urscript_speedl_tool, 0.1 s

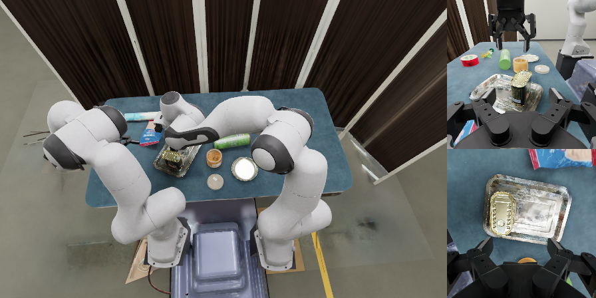R -192 986 576, -4 100 1, 24 0 97, 85. L -392 999 533, 95 31 4, 4 0 -100, 85. Camera 1161, 2 88 48, 100 -2 0

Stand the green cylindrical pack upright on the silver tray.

speedl(in_tool([-0.098, 0.059, -0.003, 0.01, 0.05, -0.12]), a=5) # right
rq_move(1) # right
speedl(in_tool([0.000, 0.000, 0.000, 0.00, 0.00, 0.00]), a=5) # left
rq_move(0) # left
